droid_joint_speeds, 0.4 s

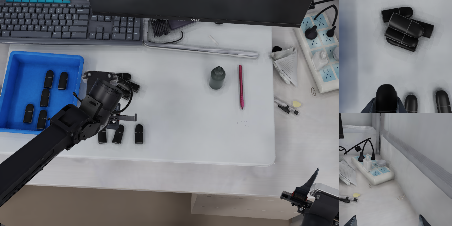R joints -15 4 3 -4 3 -6, 233 -374 112, 94 -31 -11, -30 -95 11, 57. L joints -30 90 70 -43 -15 -26, 351 154 82, 47 0 -88, 0 -100 0, 20. Camera -1 -39 1110, 33 3 -94, 10 -99 0

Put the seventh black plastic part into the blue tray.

[0.00, 0.00, 0.00, 0.00, 0.00, 0.00, 0.36, 0.43, -0.11, -0.10, 0.06, 0.19, 0.35, 0.91]
